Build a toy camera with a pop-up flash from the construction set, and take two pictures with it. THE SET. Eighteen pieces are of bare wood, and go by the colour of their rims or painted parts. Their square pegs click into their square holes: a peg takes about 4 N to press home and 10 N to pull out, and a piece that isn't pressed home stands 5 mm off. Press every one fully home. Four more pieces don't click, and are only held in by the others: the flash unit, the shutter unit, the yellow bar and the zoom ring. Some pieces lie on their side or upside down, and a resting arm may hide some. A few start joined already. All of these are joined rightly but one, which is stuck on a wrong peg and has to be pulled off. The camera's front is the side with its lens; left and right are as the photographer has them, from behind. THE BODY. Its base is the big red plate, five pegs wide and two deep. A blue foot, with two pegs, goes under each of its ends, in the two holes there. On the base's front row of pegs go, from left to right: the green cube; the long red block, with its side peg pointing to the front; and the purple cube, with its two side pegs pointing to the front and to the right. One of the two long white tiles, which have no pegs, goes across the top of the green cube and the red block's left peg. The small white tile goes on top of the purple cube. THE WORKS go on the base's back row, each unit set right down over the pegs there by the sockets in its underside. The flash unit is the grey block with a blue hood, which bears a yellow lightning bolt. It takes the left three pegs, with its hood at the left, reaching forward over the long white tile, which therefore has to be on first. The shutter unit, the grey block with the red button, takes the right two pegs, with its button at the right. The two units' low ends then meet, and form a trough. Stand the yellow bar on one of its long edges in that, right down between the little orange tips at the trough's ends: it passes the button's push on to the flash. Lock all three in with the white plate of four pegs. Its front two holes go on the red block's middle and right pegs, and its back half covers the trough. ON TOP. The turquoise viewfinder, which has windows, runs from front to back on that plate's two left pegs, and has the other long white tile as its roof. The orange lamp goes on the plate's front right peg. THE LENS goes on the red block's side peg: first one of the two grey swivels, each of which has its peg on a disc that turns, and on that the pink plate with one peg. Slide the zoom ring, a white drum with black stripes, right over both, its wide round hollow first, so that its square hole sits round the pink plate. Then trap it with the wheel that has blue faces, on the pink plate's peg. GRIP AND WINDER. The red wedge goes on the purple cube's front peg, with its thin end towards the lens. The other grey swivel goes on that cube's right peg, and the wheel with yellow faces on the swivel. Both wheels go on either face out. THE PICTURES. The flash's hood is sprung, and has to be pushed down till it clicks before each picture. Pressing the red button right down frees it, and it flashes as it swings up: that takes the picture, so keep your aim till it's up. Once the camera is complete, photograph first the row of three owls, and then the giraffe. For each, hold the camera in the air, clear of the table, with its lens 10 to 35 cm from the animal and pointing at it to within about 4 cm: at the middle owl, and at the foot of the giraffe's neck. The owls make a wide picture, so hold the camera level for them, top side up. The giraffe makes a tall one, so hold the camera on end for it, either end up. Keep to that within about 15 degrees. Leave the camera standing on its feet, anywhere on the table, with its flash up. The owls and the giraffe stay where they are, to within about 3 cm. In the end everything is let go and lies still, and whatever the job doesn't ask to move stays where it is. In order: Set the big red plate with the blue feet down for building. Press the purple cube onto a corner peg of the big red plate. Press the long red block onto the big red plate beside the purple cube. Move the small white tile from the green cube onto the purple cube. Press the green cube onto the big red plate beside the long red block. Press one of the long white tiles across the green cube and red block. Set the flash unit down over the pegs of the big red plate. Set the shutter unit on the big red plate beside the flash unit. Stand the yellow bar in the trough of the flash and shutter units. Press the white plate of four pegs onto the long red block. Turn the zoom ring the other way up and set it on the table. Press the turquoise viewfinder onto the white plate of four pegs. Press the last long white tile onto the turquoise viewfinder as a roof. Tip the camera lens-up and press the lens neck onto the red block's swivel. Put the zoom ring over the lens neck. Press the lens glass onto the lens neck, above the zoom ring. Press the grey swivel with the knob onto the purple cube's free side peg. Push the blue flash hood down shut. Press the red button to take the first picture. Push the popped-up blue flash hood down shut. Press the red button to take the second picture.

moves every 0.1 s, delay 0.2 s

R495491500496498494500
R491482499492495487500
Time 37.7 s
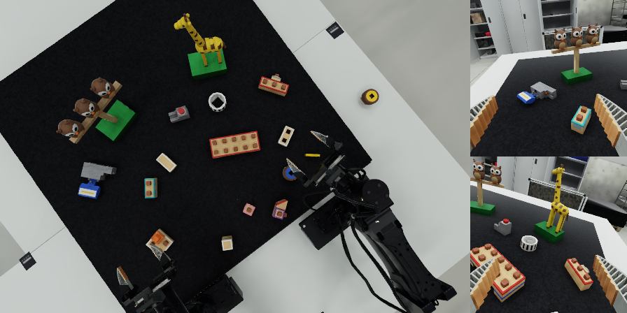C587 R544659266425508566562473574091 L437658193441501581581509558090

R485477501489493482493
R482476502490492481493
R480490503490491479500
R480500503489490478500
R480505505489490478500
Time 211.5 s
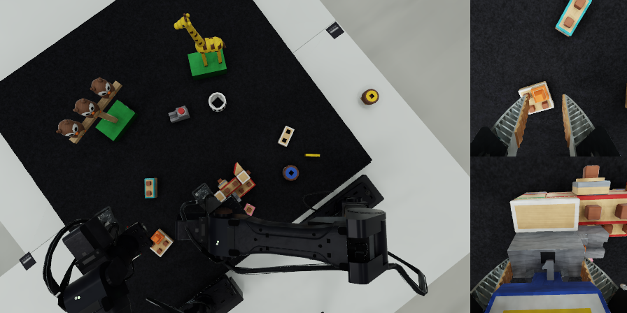C587 R492680219495600499577504563063 L434665207489598514585502553032

hold
R500502500499498497490
R498504500498497494490
R496504500498497494490
R494502500498498498490
R495500500
R496498500
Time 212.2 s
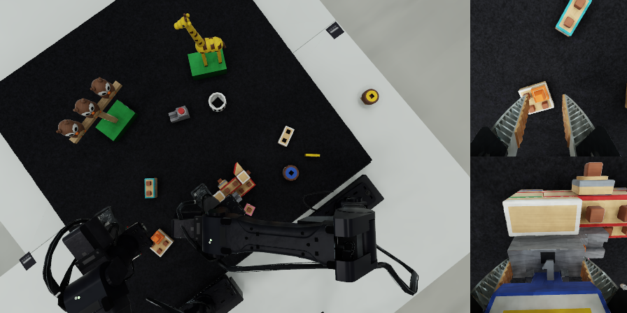C587 R493683219502600499576499566063 L434665207489598514585502553032

R496498500
R496498500
R496498500
R496498499
R496498499
R496498500
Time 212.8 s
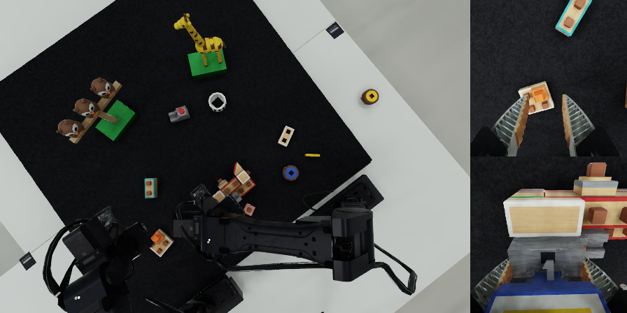C587 R493684219502600498575499566063 L434665207489598514585502553032

R496498501
R497498501
R497498500
R497498500
R498498500
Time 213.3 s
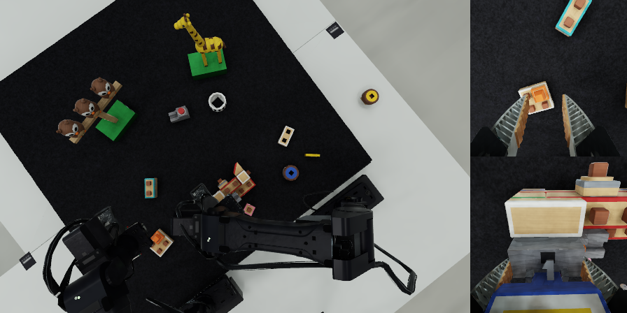C587 R492684219502600497575501566063 L434665207489598514585502553032

hold
hold
hold
R500500501
R500500502500501500490
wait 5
R500502501
R501505501500500498490
R501506500
R501507500
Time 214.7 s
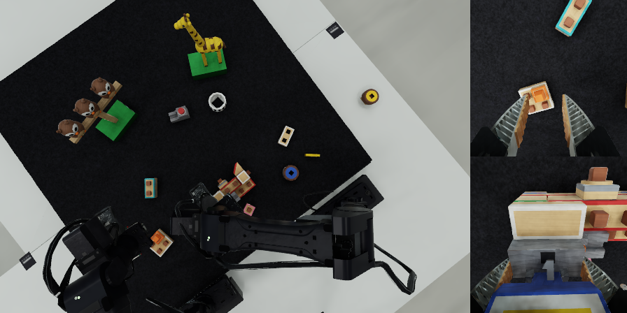C587 R491683220501600497575501566063 L434665207489598514585502553031

R501505500
R501504500
R501506500
R501509501500501500490
R501512501
R501512501
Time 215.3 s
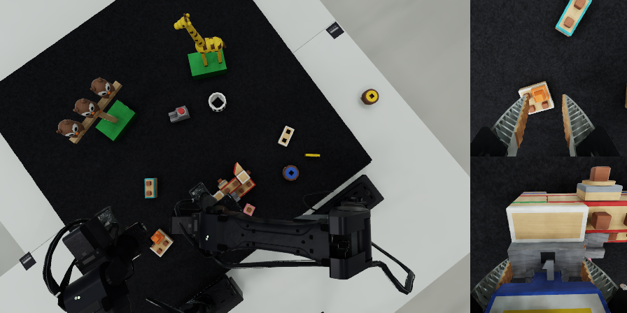C587 R491684220502600497576501566063 L434665207489598514585502553031

R501510501
R501509500
R502509500
R502509500
R502507500
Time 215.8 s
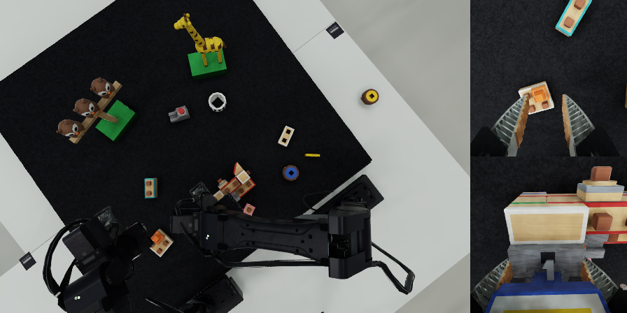C587 R492685220502600497576501565063 L434665207489598514585502553031

R501503500
hold
hold
R500500500500500501523
R500499500500500501523
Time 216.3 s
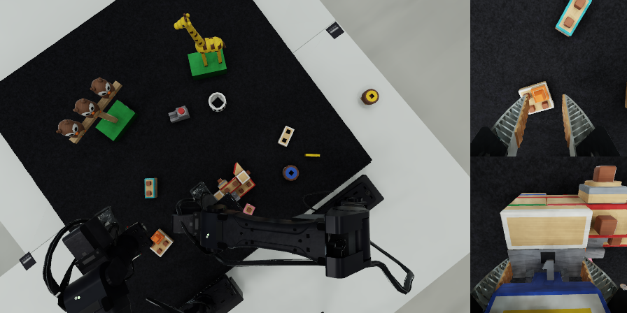C587 R491687220502600497576501565063 L434665207489598514585502553031

R501499500500500500517
R502497500
R502483500
R502469500
R501456501
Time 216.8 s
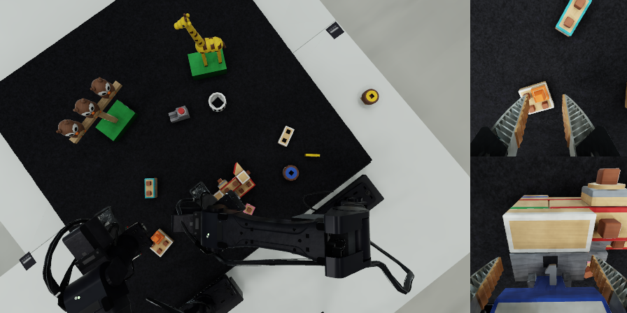C587 R491687220501600497576502565084 L434665207489598514585502553031

R502449501
R506452501 L498498515502501502500
R510457501 L496496530504503504500
R511461501500500497500 L494494542506504506500
R512471500500500497500 L497495534506503505500
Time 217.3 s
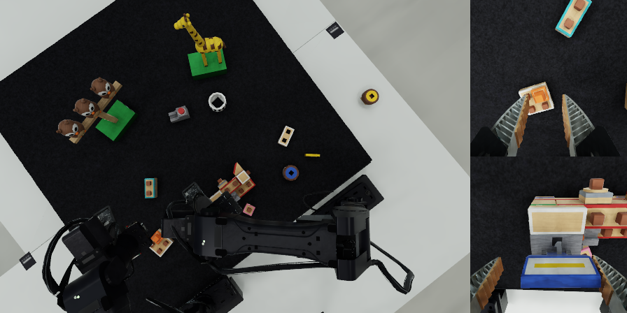C587 R488674220498600497576503565084 L433665209489598514585502553031

R505469503500500501500 L497498534506502506519
R499466507501500504500 L498501537507502506519
R492458510501500509500 L498503547508503507511
R495465508501500507500 L498502537507502506500
R508473514503500505500 L499502538508502506500
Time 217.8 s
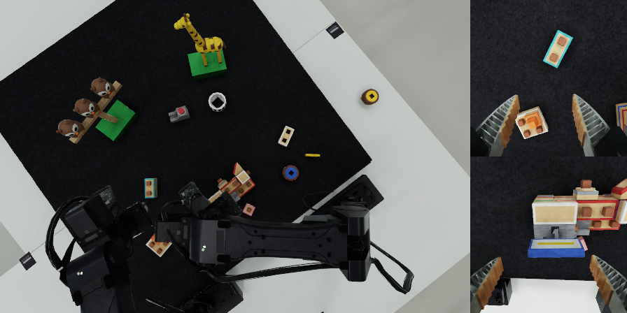C587 R487664221496600497576505564084 L432665222485597521588503547050

R520477521504499504500 L501502540509502506500
R526475528506499505500 L503504549510503507500
R520476523506499506500 L503503539508502505500
R521482521506498506500 L504503539509501505500
R525491521506498504500 L505502541510501506500
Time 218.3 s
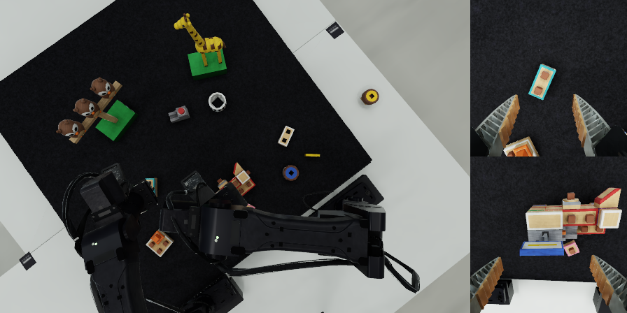C587 R490658228491600499578508562084 L434668237481594529590505542050

R532496523507498503500 L508504549511502506500
R521492519506499504500 L507503539509502505500
R520494518506499505500 L507504539510501505500
R522499517506498504500 L509503540511501505500
R531505518507498502500 L513505547512502505500
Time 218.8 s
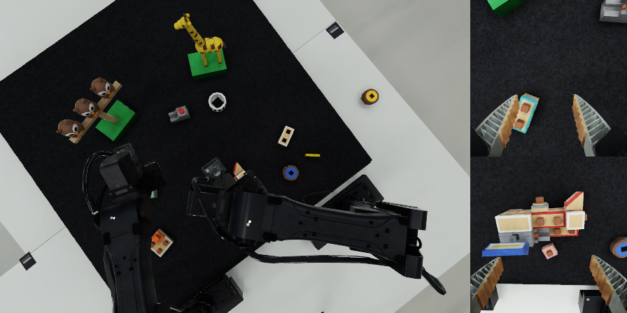C587 R500657236489599504579506561084 L437672250479590537592505539050

R522499515506498503500 L511503539510502504500
R516503513506498504500 L512503538511501504500
R513511510505498504500 L514502540512501504500
R518521510505498503500 L518504546513502504500
R512512509505499503500 L516503538511501503500
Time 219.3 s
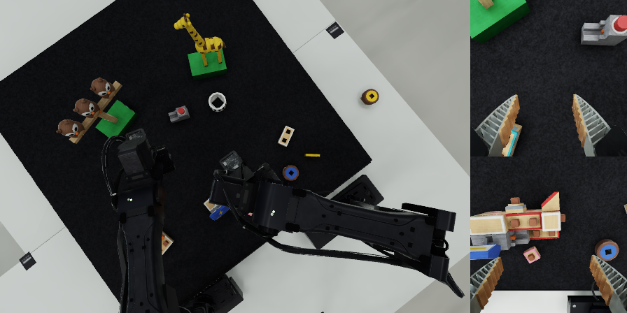C587 R510662240489599508579503561084 L441675262477586546593506535050

R502500507504498505500 L516504536511501502500
R495492505504498505500 L517504537512501503500
R496491504503498504500 L521506542513501503500
R500492503503499503500 L519505535511501502500
R501492503502499502500 L517504531510501502500
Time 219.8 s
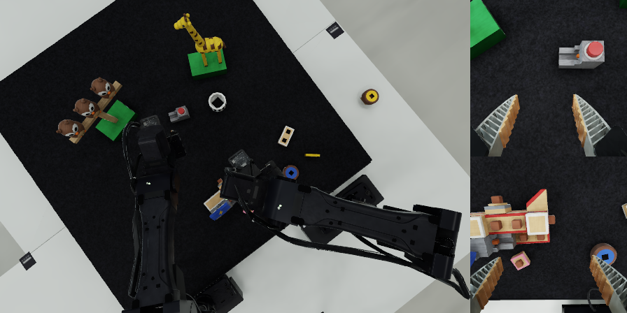C587 R514668242489599510579503561084 L448680274477581555595505532050

R501493502502499502500 L513501528510500501500
R501496501 L513501528510500501500
R501498501 L513503525509500501500
L512502520508500501500
L509501517507500501500
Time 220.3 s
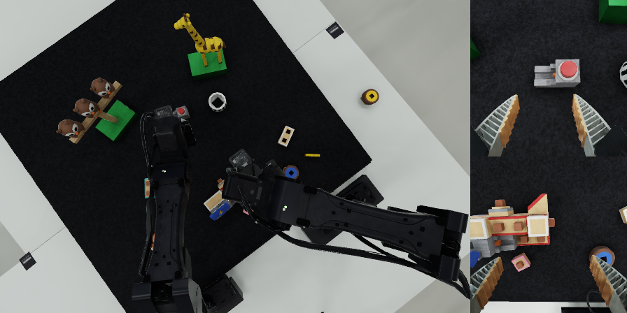C587 R514666243486598512578503562084 L453685283478576561595504529050

L506501516507499501500
L506502515506499501500
L507503514505499501500
L507503513505500501500
L507503513505500500500
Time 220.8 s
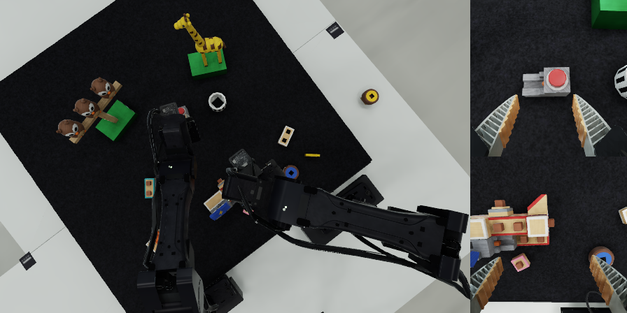C587 R514666243486598512578503563084 L455687287478574564596503529050

L506501512505499500500
L506500510504499500500
L506498509504499500500
L505497508504499500500
L505497507504499501500
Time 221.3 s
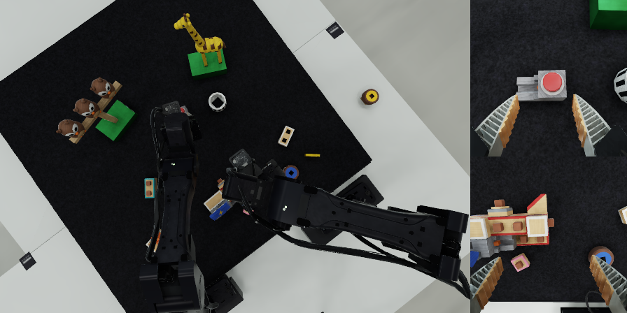C587 R514666243486598512578503562084 L456689288478573565596503529050

L504498507504499501500
L504499505
L502500503
hold
L499502499
